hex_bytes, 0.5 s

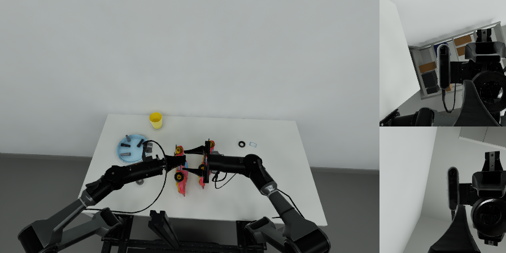R -14 649 306, -99 8 10, -8 26 -96, 53. L -36 645 306, 95 9 31, 18 -94 -28, 37. Camera 1023, -1 82 57, 100 1 0

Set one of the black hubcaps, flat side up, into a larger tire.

80580F7FE7E57FB8137397FB7F48018057FD7EABDC
